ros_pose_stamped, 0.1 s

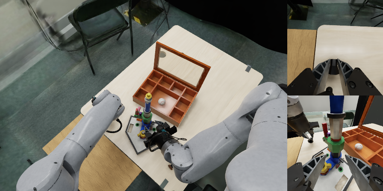R 332 -189 91, 86 -2 -51, -2 -100 -1, 48. L 497 -32 28, 34 12 -93, 37 -93 2, 19. Camera 91 -19 902, 41 -23 -88, -48 -88 0
right_pose: {position: {x: 0.3319, y: -0.1887, z: 0.0908}, orientation: {x: 0.868, y: -0.011, z: 0.496, w: 0.003}}
right_gripper: {position: 0.0478}
left_pose: {position: {x: 0.4970, y: -0.0319, z: 0.0279}, orientation: {x: -0.965, y: -0.189, z: -0.181, w: 0.027}}
left_gripper: {position: 0.0187}

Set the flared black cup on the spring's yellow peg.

right_pose: {position: {x: 0.3318, y: -0.1888, z: 0.0908}, orientation: {x: 0.868, y: -0.010, z: 0.496, w: 0.002}}
right_gripper: {position: 0.0484}
left_pose: {position: {x: 0.5009, y: -0.0332, z: 0.0544}, orientation: {x: -0.964, y: -0.190, z: -0.184, w: 0.023}}
left_gripper: {position: 0.0000}
